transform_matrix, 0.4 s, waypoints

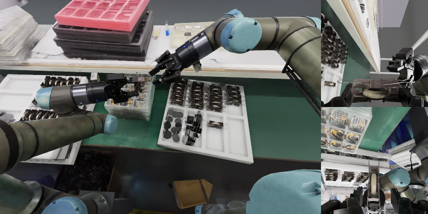R 452 51 354, -26 81 -52, -95 -31 0, 46. L 432 120 320, 31 -94 -12, 4 -11 99, 71. Camera 73 -2 753, 53 5 -85, 5 -100 -3
right matrix: 0.156 -0.952 -0.263 0.452 -0.493 -0.305 0.815 0.051 -0.856 0.003 -0.516 0.354; gripper: 0.046
left matrix: 0.948 0.044 0.315 0.432 0.318 -0.114 -0.941 0.120 -0.006 0.993 -0.122 0.320; gripper: 0.071

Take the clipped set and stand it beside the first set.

right matrix: 0.155 -0.950 -0.271 0.453 -0.474 -0.313 0.823 0.056 -0.867 0.001 -0.499 0.356
left matrix: 0.951 0.033 0.309 0.433 0.310 -0.106 -0.945 0.115 0.001 0.994 -0.111 0.320; gripper: 0.031
